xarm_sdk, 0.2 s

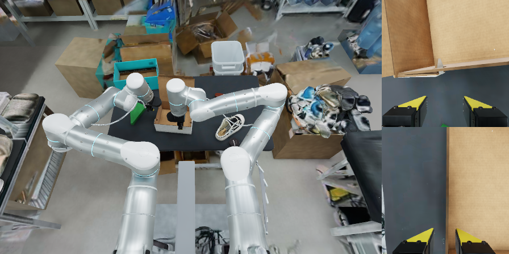R 617 73 91, 0 0 -100, 99 -11 0, 25. L 803 290 89, 31 -3 -95, -92 24 -31, 44. Camera -117 -18 1266, 53 2 -85, 0 -100 -2
right.set_servo_cartesian([616.8, 73.2, 90.6, 179.9, 0.0, 83.7])
right.set_gripper_position(253)
left.set_servo_cartesian([803.2, 290.3, 89.3, -162.0, 2.6, -103.9])
left.set_gripper_position(438)

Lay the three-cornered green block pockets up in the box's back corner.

right.set_servo_cartesian([618.6, 74.8, 104.6, 179.7, -0.4, 83.5])
right.set_gripper_position(255)
left.set_servo_cartesian([803.1, 297.2, 90.2, -162.7, 3.4, -106.4])
left.set_gripper_position(837)
